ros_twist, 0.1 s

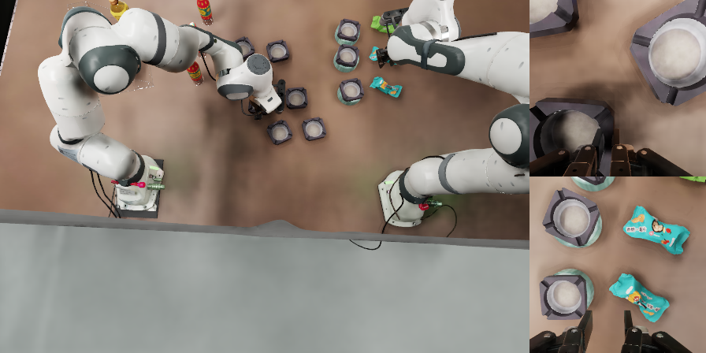R 432 -400 182, 0 0 -100, 25 -97 0, 36. L 272 64 37, -3 2 -100, -100 0 3, 12. Camera -202 12 1210, 18 1 -98, 6 -100 0

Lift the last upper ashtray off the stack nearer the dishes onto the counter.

right_twist: {linear: {x: 0.000, y: 0.000, z: 0.000}, angular: {x: 0.00, y: 0.00, z: 0.00}}
right_gripper: {position: 0.035}
left_twist: {linear: {x: 0.004, y: -0.003, z: -0.002}, angular: {x: 0.00, y: 0.00, z: 0.00}}
left_gripper: {position: 0.000}
